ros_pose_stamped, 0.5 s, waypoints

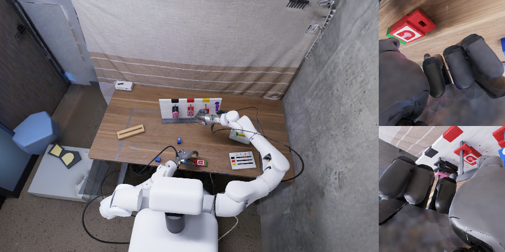R 635 -89 263, 83 16 -53, 19 -98 0, 43, tips -25 -138 238, -22 -187 238, -4 -138 138, 19 -142 130, 32 -145 124. L 389 -70 63, 1 -50 -87, 100 1 1, 52, tips -54 138 231, -52 197 232, -18 138 131, 4 142 127, 23 144 123. Camera -184 -41 1394, 54 2 -84, 7 -100 2
right_pose: {position: {x: 0.6347, y: -0.0888, z: 0.2625}, orientation: {x: -0.871, y: -0.086, z: -0.481, w: 0.045}}
right_gripper: {position: 0.0431}
right_thumb: {thumb_x: -0.0249, thumb_y: -0.1377, thumb_z: 0.2380}
right_index: {index_x: -0.0222, index_y: -0.1866, index_z: 0.2377}
right_middle: {middle_x: -0.0041, middle_y: -0.1380, middle_z: 0.1383}
right_ring: {ring_x: 0.0186, ring_y: -0.1419, ring_z: 0.1300}
right_little: {little_x: 0.0324, little_y: -0.1451, little_z: 0.1240}
left_pose: {position: {x: 0.3889, y: -0.0703, z: 0.0626}, orientation: {x: 0.681, y: 0.686, z: -0.179, w: 0.184}}
left_gripper: {position: 0.0516}
left_thumb: {thumb_x: -0.0537, thumb_y: 0.1376, thumb_z: 0.2311}
left_index: {index_x: -0.0516, index_y: 0.1974, index_z: 0.2317}
left_middle: {middle_x: -0.0184, middle_y: 0.1383, middle_z: 0.1307}
left_ring: {ring_x: 0.0042, ring_y: 0.1422, ring_z: 0.1272}
left_little: {little_x: 0.0225, little_y: 0.1445, little_z: 0.1231}

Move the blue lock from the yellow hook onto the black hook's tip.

right_pose: {position: {x: 0.6222, y: -0.1424, z: 0.2141}, orientation: {x: -0.857, y: -0.095, z: -0.504, w: 0.053}}
right_gripper: {position: 0.0419}
left_pose: {position: {x: 0.3890, y: -0.0704, z: 0.0627}, orientation: {x: 0.681, y: 0.686, z: -0.178, w: 0.184}}
left_gripper: {position: 0.0544}
left_thumb: {thumb_x: -0.0537, thumb_y: 0.1377, thumb_z: 0.2311}
left_index: {index_x: -0.0516, index_y: 0.1973, index_z: 0.2317}
left_ring: {ring_x: 0.0042, ring_y: 0.1422, ring_z: 0.1273}
left_little: {little_x: 0.0225, little_y: 0.1446, little_z: 0.1230}
